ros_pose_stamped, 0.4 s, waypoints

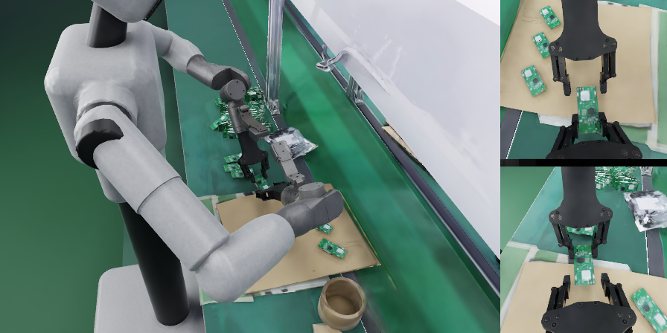R 335 -31 81, -21 79 -57, 97 25 0, 48. L 320 20 80, 17 -62 -77, -97 -26 0, 31. Camera 131 -784 869, 15 73 -67, 98 -20 0
right_pose: {position: {x: 0.3353, y: -0.0311, z: 0.0814}, orientation: {x: -0.542, y: -0.701, z: -0.283, w: 0.367}}
right_gripper: {position: 0.0483}
left_pose: {position: {x: 0.3199, y: 0.0200, z: 0.0804}, orientation: {x: 0.746, y: -0.572, z: 0.273, w: 0.206}}
left_gripper: {position: 0.0311}

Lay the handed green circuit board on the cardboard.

right_pose: {position: {x: 0.3301, y: -0.0177, z: 0.0808}, orientation: {x: -0.541, y: -0.703, z: -0.281, w: 0.366}}
right_gripper: {position: 0.0476}
left_pose: {position: {x: 0.3195, y: 0.0203, z: 0.0801}, orientation: {x: 0.746, y: -0.571, z: 0.273, w: 0.206}}
left_gripper: {position: 0.0197}
